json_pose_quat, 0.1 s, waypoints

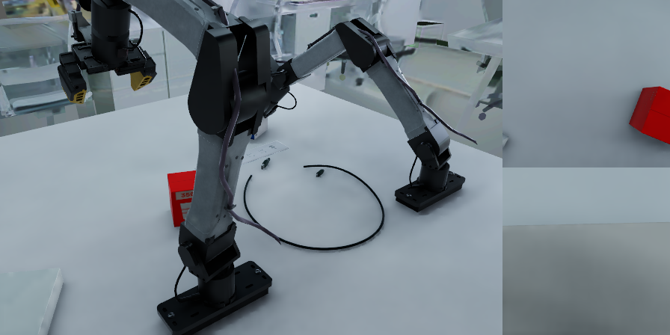R 568 -163 33, 59 24 -77, 39 -92 2, 86. L 273 354 326, 48 -1 -87, 2 -100 2, 94. Camera -492 598 589, 71 -52 -48, -59 -81 0
{"right": {"position": [0.568, -0.163, 0.033], "rotation": [0.059, -0.921, -0.192, -0.335], "gripper": 0.086}, "left": {"position": [0.273, 0.354, 0.326], "rotation": [0.009, 0.968, 0.013, 0.250], "gripper": 0.094}}

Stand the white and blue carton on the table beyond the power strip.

{"right": {"position": [0.574, -0.166, 0.031], "rotation": [0.065, -0.921, -0.180, -0.340], "gripper": 0.083}}
